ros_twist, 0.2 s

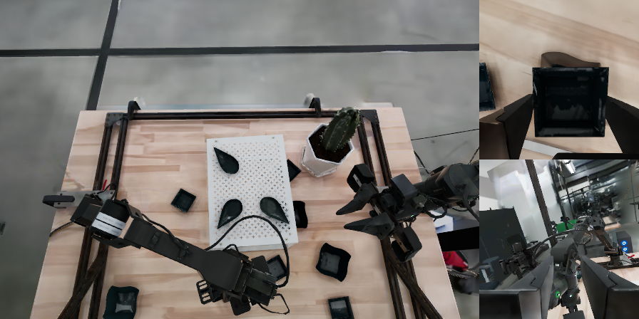R -91 -178 387, -25 96 9, 93 27 -27, 23. L -204 33 65, -16 -5 -99, -33 94 0, 60. Camera -191 22 914, 39 -1 -92, -2 -100 0

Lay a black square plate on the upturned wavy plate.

right_twist: {linear: {x: 0.000, y: 0.000, z: 0.000}, angular: {x: 0.00, y: 0.00, z: 0.00}}
right_gripper: {position: 0.024}
left_twist: {linear: {x: 0.001, y: 0.000, z: -0.036}, angular: {x: 0.00, y: 0.00, z: 0.00}}
left_gripper: {position: 0.019}
